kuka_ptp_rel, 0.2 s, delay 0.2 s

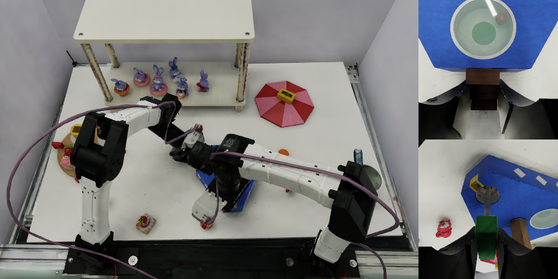R joints 62 96 82 -76 1 -82, 172 -62 131, 3 -1 -100, 58 81 1, 20. L joints -23 121 84 -54 56 94, 308 47 37, -33 -76 -56, -91 42 -2, 32. Camera -178 -6 942, 53 1 -85, 1 -100 -1

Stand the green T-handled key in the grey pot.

R: PTP_REL {A1 -1.47, A2 1.66, A3 2.22, A4 -0.52, A5 -0.62, A6 11.83}
R: GRIP(5.4)
L: PTP_REL {A1 0.04, A2 0.16, A3 0.20, A4 -0.18, A5 0.08, A6 0.06}
L: GRIP(20.2)
